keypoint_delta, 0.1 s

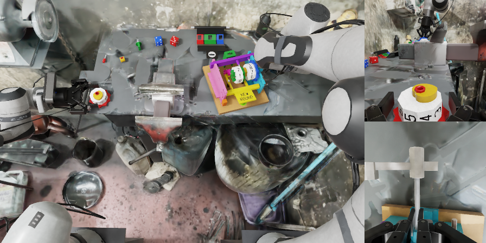R 339 836 590, -3 98 20, 26 20 -94, 8. L -326 890 490, 99 8 11, 11 1 -99, 84. Camera 922, 1 92 39, 100 -1 0

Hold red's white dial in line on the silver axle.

R500500500502502492498499507 L499505503498502501502503492
